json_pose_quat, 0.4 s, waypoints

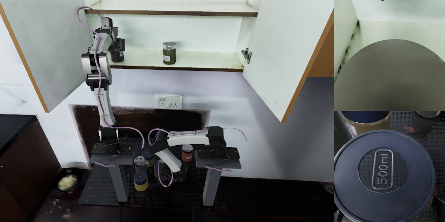R 148 19 82, 69 38 -62, 51 -86 4, 89. L 475 315 788, 86 7 -51, 8 -100 0, 77. Camera -650 -41 1141, 81 4 -58, 5 -100 0
{"right": {"position": [0.148, 0.019, 0.082], "rotation": [0.098, -0.865, -0.245, -0.427], "gripper": 0.089}, "left": {"position": [0.475, 0.315, 0.788], "rotation": [0.019, -0.868, -0.035, -0.495], "gripper": 0.077}}

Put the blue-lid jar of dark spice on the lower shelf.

{"right": {"position": [0.148, 0.032, 0.086], "rotation": [0.119, -0.863, -0.244, -0.426], "gripper": 0.090}, "left": {"rotation": [0.020, -0.868, -0.036, -0.496], "gripper": 0.036}}
